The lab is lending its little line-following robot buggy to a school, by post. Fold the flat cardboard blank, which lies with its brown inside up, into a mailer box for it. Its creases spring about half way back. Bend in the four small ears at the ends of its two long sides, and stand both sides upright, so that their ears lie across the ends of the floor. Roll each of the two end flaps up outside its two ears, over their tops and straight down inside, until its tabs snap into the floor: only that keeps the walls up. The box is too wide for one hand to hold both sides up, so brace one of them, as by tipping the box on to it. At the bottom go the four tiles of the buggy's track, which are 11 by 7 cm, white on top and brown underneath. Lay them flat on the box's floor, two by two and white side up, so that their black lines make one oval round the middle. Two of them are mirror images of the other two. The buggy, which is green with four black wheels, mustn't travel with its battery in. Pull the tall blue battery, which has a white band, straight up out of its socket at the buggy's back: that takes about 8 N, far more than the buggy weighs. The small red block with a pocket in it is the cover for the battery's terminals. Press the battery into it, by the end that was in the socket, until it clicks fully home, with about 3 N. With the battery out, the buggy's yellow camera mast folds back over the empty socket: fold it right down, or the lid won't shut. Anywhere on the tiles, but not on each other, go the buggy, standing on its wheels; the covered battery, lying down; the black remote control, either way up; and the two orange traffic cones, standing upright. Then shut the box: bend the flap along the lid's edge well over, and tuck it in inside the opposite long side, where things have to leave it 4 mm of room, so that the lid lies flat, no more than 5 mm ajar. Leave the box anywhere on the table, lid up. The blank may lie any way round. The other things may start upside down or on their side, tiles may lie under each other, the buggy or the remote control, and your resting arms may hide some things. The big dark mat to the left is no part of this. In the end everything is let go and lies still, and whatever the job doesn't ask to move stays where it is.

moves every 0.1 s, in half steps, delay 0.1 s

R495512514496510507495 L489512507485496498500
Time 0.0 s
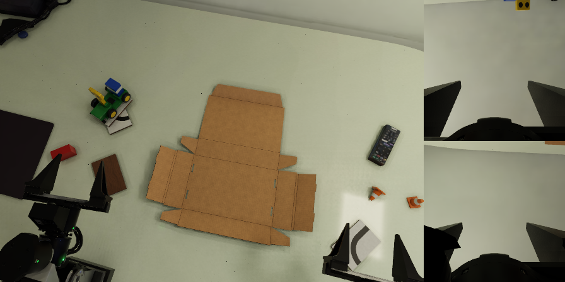C570 R578637257525503597403504525088 L432634295516497599401493516088

R489520528490522517495 L479524514468494496500
R475534539485520520492 L470530518460490496500
R476538541482520519494 L465530517457488494500
R479532540484522519492 L467532517457490494500
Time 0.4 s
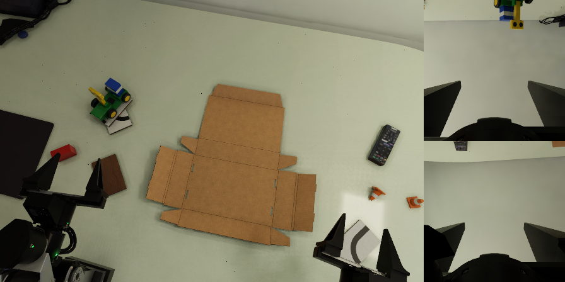C570 R576641262539511591408494540080 L428638297513515598401498513088

R477530541484522519494 L468532519457490494500
R480528542484524519492 L466532519457488494500
R480528542486524518494 L468534519457490494500
R482526542486524518492 L470534518457490493500
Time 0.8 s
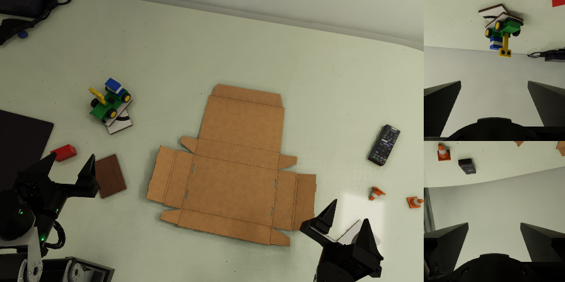C570 R573647269552526582419485556071 L423643300508540591400505506088

R482526542486526518494 L469534516457490493500
R482524544486526518492 L469534516457490494500
R480524544486524518494 L469532516457490494500
R480522544486524518492 L470532518457492494500
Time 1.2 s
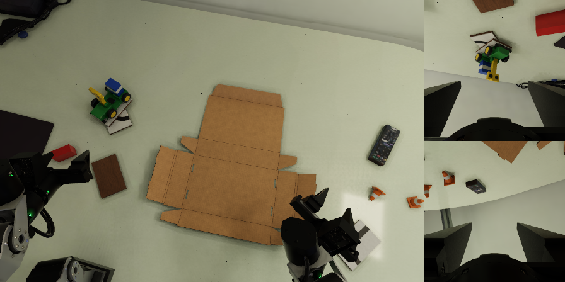C570 R570653275561540569433480571061 L417649303504563578401510497088

R480522544486526518495 L470532518457492494500
R480524544486526518492 L469532516457492493495
R480524544487524520494 L471532516457492493495
R483524546487526520492 L469532516457492494500
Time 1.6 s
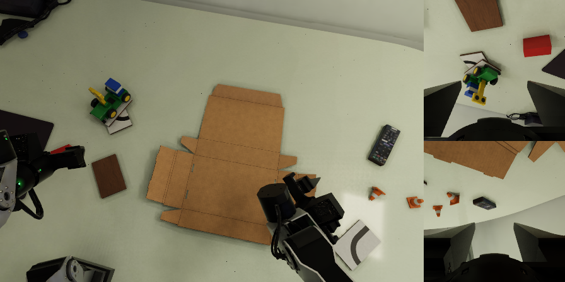C570 R566658282565554553450479584052 L412654306504581558401513489086

R485524545488526519495 L470532518457492494500
R483524546488526519492 L469532516457492494500
R482524544489526521494 L467532517459490494500
R482526544489526521494 L467532517459490494500
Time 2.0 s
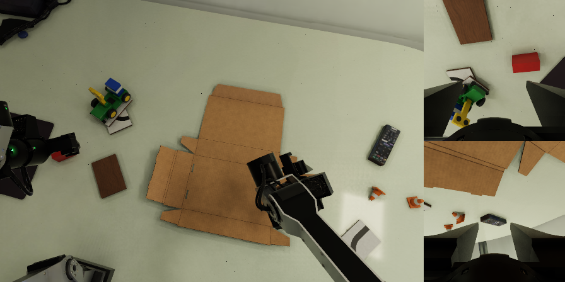C570 R562663289564567536469480593042 L406659308504594534403512480084

R484526543488528519500 L469532516457490493500
R485526545488528519500 L470532518457490493500
R485526545489526521500 L470534518459490494500
R485526545489526521500 L470534518459492494500
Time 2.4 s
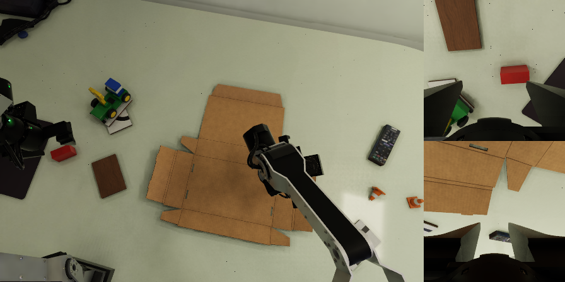C570 R559669296559579518489486598038 L401664311507599508405509471084

R485526545489528521500 L469534516459492492500
R488528542490526519500 L471534516459490494500
R493528537492522517500 L475532515464492495500
R495522528495518512500 L480526511474494494500
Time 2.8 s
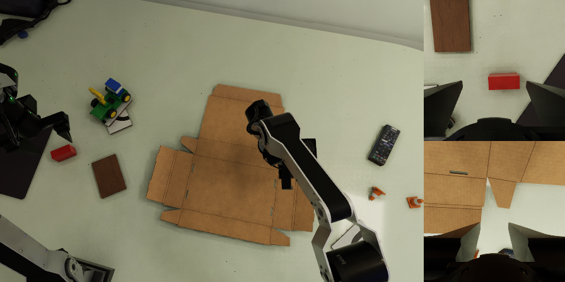C570 R556674302549587502508494600038 L396669313511598483407504464084

R499520519496514509500 L484524508481496497500
R502518514498510507500 L488522503485496498500
R504518509498508507500 L493520504487498497500
R504516507498508507500 L494518501489498499500
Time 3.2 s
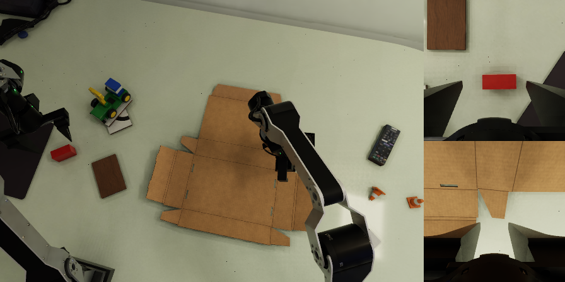C570 R555678306544590496516497599038 L394673315514595471408502461084

R506514507497508505500 L492518502489498499500
R506514507497506505500 L494516500489498499500
R504516507497506505500 L492516500489496499500
R503510503 L496512499493498498500
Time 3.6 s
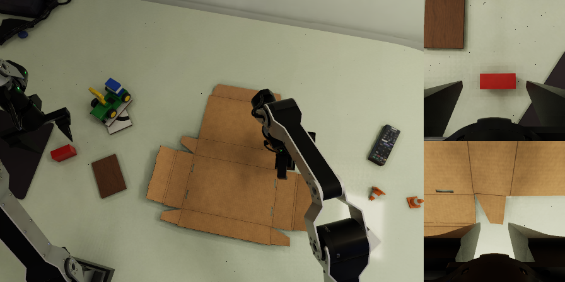C570 R555681307541591492519499598038 L393675316515593466408500460084

R503506503 L496508499
L499502496
L499502496
hold
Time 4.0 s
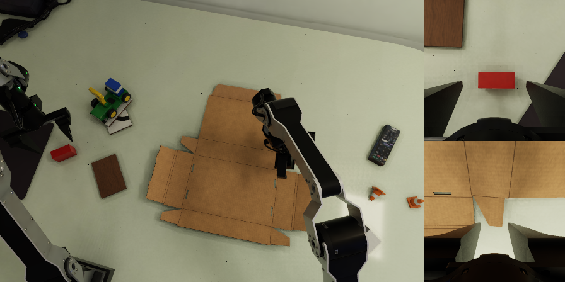C570 R555682307540591492520500598038 L392676316516592464409500459084

hold
hold
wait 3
R506510499 L501522496493500498500
R510520498 L500538494489502497500
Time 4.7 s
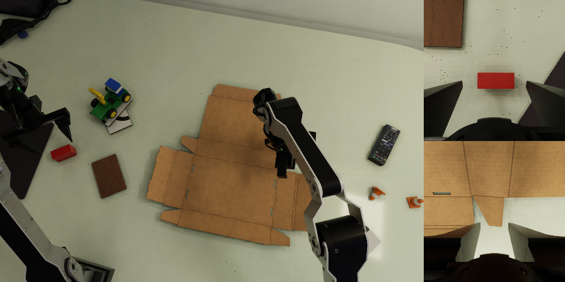C570 R555682307540591491521500598038 L392677315516592464409500459084

R512524497 L500546494486502495500
R509522496 L500538494488502495500
R503512497 L500520498493502498500
R504510499 L498516500
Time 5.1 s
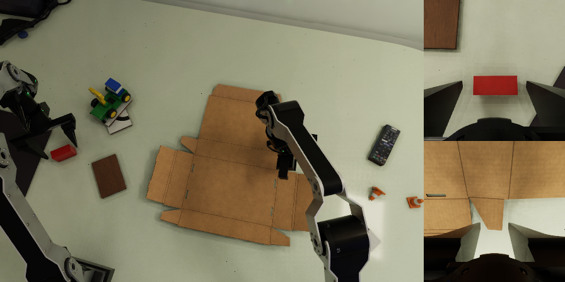C570 R557685307540591491522500598038 L393684314519588457408500460084

R504510499 L499516502
R506514499 L499518502
R505512497 L499518502
R504508499 L500512500
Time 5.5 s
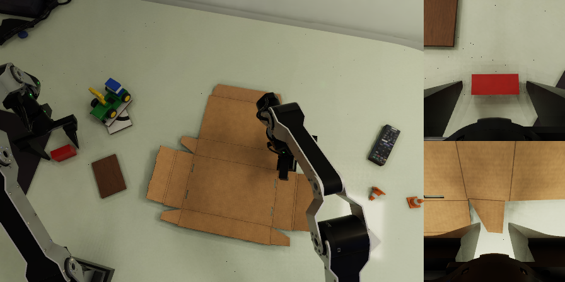C570 R558687307540591491522500598038 L393686314519588456408499460084

R504510499 L500508500
R506514500
R508514498
R505510497 L499502502502500501460
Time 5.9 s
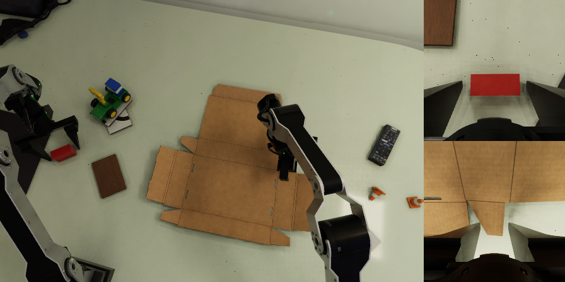C570 R558689307540591491522500598038 L393687314519588456408499460084

R502504500 L499502502500500502460
L500500500500500500469
L500498502500500500485
L500500502500500500485
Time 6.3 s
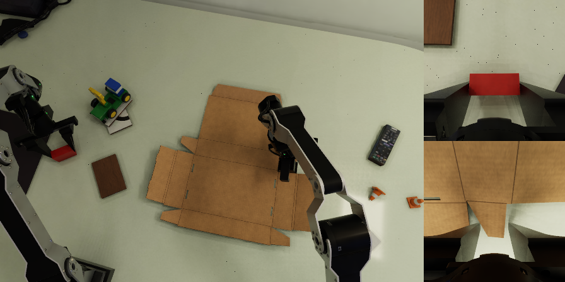C570 R559689306540591491522500598038 L392688314518588456408499460055

L500500500500500500485
R500500500502500500480
R500500500502500500480
R500500500500500500488
